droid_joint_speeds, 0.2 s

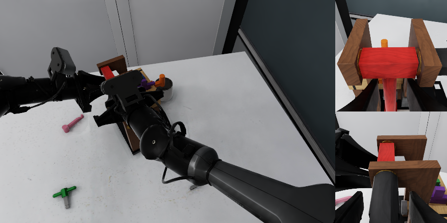R joints 41 101 -70 66 -18 -53, 432 9 252, 87 35 -34, 37 -93 0, 44. L joints -6 121 -97 -76 58 91, 494 57 228, 34 -86 -38, -93 -36 -1, 30. Camera 81 -54 646, 57 -9 -81, -16 -99 0

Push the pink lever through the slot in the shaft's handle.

[0.10, -0.35, 0.34, 0.15, -0.08, -0.12, 0.57, 0.24, -0.17, 0.20, 0.06, 0.16, 0.07, 0.71]
